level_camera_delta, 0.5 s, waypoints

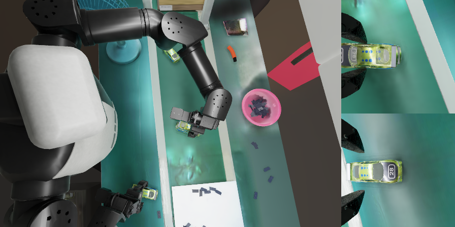R -124 903 -198, 20 98 -5, 22 1 98, 74. L 105 874 121, -10 99 4, 29 -1 96, 51. Camera 948, 0 98 21, 100 0 0

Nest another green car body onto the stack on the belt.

R500513501501500501501 L491507500500501500462
